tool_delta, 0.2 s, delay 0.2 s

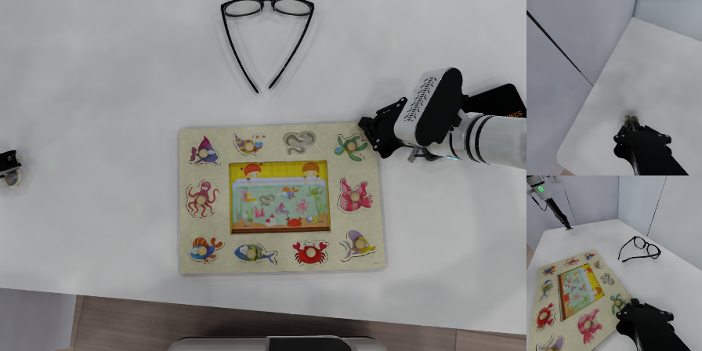R 124 831 270, -57 75 34, 51 0 86, 0. L -411 805 199, -9 97 24, 93 -1 36, 12. Camera 852, -4 97 23, 100 4 0

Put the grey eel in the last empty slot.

R494498501500498500500 L475549493518500434488
